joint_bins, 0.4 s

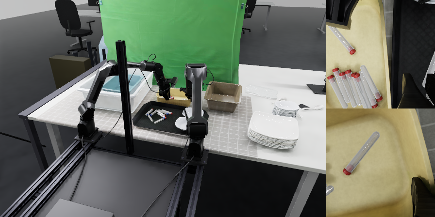R joints 15 115 -81 -8 40 32, 446 -191 57, 33 -1 -94, -18 -98 -6, 8. L joints -43 122 -103 -8 56 55, 361 -58 96, 16 -30 -94, -98 3 -17, 20. Camera -906 -398 774, 83 24 -50, 28 -96 0

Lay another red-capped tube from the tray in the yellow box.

128 128 128 128 128 128 5 110 127 129 136 143 141 53
